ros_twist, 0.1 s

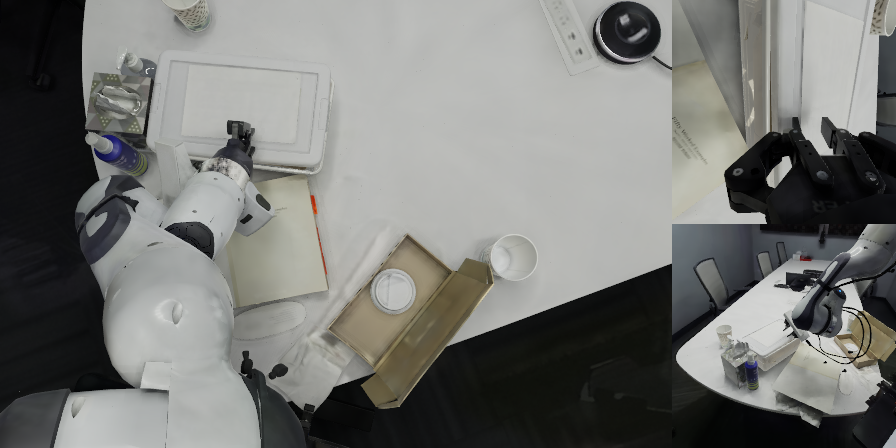R 666 129 151, 61 10 -78, 77 14 62, 32. Camera 464 -94 1011, 11 3 -99, 26 -96 0

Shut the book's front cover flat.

twist: {linear: {x: -0.127, y: 0.003, z: 0.034}, angular: {x: -0.16, y: 0.65, z: 0.14}}
gripper: {position: 0.032}
